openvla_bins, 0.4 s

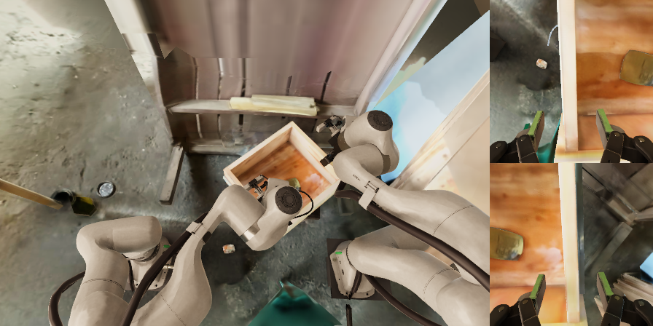R 329 -22 1076, -10 28 96, 79 -56 25, 71. L 70 181 984, -10 28 96, 79 -56 25, 71. Camera 1490, -1 -42 -91

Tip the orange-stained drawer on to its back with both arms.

125 136 152 128 128 128 159 126 136 152 128 127 127 159
